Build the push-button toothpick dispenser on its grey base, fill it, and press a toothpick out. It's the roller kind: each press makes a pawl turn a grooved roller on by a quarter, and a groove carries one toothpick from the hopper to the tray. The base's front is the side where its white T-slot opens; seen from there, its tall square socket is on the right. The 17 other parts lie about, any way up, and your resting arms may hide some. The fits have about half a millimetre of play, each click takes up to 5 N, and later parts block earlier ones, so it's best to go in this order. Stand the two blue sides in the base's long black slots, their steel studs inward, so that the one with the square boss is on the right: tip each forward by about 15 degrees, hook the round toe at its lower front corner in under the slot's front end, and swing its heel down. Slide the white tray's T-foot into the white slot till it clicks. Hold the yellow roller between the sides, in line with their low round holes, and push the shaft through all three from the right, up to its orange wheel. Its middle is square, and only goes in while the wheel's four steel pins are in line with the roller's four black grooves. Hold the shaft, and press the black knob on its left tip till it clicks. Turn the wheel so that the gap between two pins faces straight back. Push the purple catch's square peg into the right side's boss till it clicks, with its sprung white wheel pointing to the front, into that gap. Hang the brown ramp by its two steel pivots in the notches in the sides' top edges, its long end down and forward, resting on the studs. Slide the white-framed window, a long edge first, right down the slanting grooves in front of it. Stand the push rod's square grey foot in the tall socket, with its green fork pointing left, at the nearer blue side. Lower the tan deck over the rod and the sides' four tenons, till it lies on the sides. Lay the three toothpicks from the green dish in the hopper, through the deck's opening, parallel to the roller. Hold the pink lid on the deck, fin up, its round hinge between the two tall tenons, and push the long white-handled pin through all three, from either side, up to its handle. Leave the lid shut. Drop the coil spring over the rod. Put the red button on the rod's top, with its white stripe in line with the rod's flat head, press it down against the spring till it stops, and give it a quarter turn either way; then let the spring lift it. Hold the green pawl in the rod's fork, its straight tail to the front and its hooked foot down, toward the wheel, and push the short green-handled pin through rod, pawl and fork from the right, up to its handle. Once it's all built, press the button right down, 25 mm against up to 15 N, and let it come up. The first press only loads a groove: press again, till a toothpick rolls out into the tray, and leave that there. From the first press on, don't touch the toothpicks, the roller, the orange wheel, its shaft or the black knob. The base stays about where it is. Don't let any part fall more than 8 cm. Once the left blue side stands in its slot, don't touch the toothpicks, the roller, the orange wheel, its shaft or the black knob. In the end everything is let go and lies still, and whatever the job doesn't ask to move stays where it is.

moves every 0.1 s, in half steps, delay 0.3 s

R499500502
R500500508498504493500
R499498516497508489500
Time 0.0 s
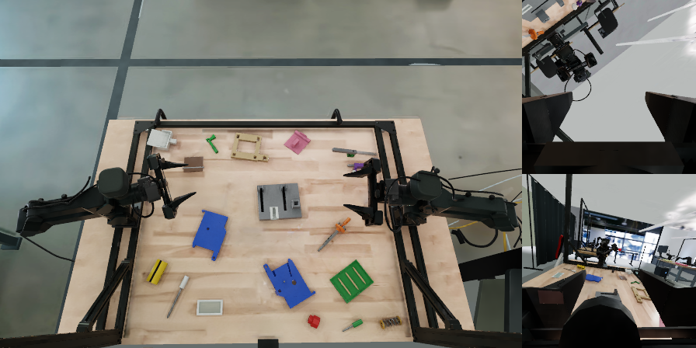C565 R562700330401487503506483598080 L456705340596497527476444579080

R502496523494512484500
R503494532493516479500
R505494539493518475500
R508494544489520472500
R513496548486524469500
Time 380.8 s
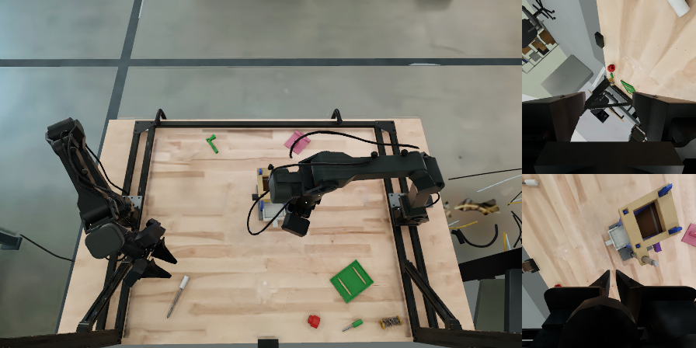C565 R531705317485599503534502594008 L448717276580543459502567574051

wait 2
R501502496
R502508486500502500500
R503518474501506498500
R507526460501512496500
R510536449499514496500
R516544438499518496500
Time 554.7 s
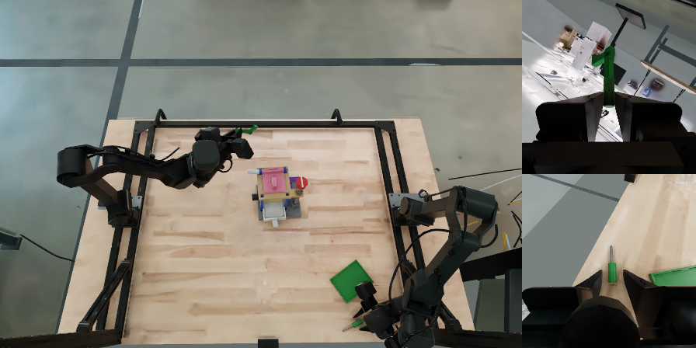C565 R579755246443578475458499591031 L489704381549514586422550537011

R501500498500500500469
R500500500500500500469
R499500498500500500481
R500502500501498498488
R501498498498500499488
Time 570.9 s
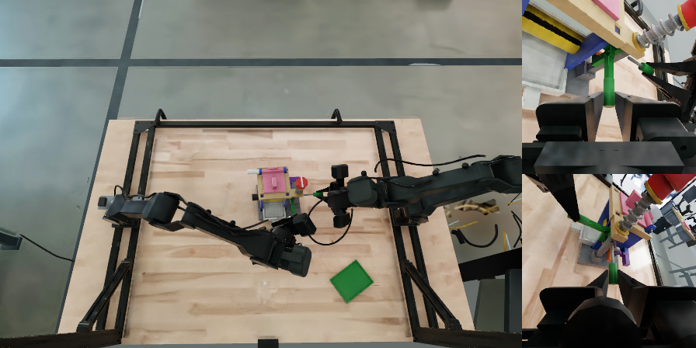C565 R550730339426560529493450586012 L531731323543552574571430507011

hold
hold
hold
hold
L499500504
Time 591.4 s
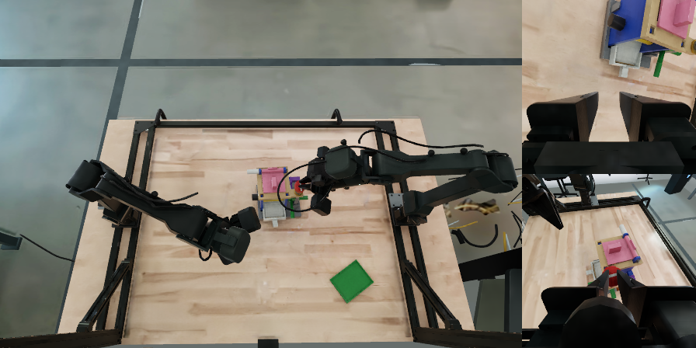C565 R534708337429569514518499598011 L491719311540585535584451522022

R502482501
R500476500
R498474499
R498472499
R500474500
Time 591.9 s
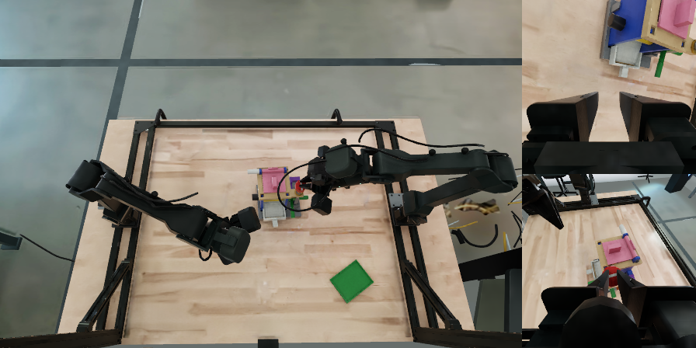C565 R534707337430570514518499598011 L491719311540585535584451522022

R501470498
R500470500
R498480499
R498490501
R498492501
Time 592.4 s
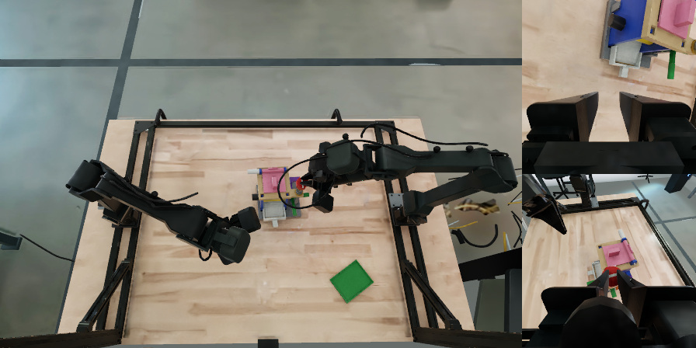C565 R534701337430570514518499598011 L491719311540585535584451522022

R498492499
R500494500
R500494500
R500496500
R498496499
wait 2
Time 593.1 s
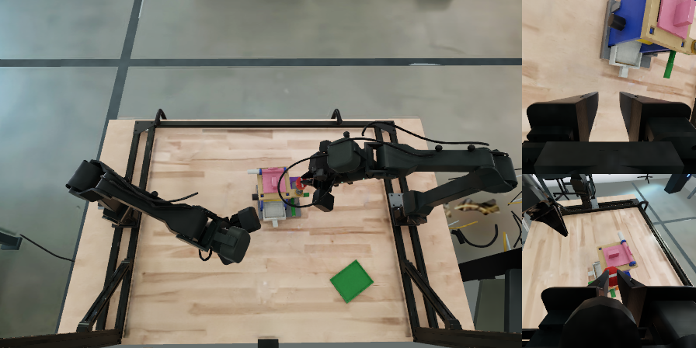C565 R534700337430570514518499598011 L491719311540585535584451522022

hold
hold
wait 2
R500488500498500499529
R502478501499500498529
R502476501500500500519
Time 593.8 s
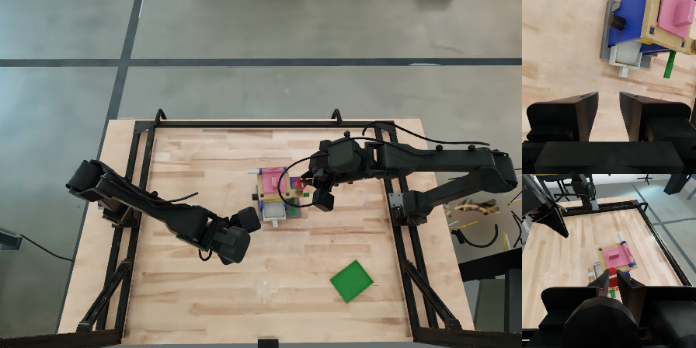C565 R534699337429569514518499598011 L491719311540585535584451522022

R501476498
R500472500
R500472500
R500486500
hold
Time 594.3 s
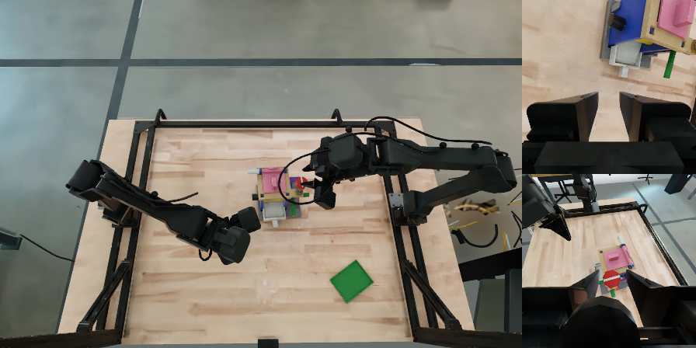C565 R534694337430570513518500598039 L491719311540585535584451522022

hold
hold
hold
hold
hold
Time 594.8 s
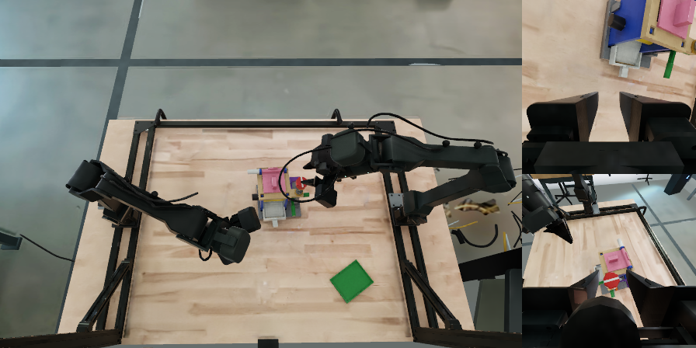C565 R534692337430570513518500598039 L491719311540585535584451522022

hold
hold
hold
hold
hold
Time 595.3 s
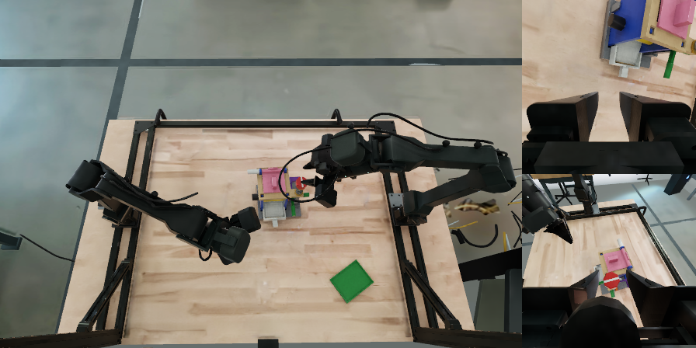C565 R534692337429570513518500598039 L491719311540585535584451522022

hold
hold
hold
hold
hold
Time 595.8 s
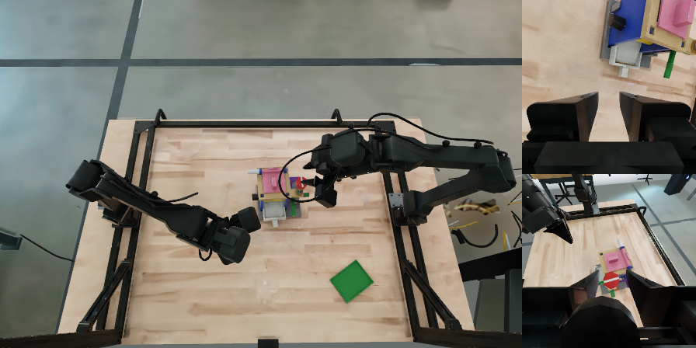C565 R534692337429570513518500598039 L491719311540585535584451522022

done
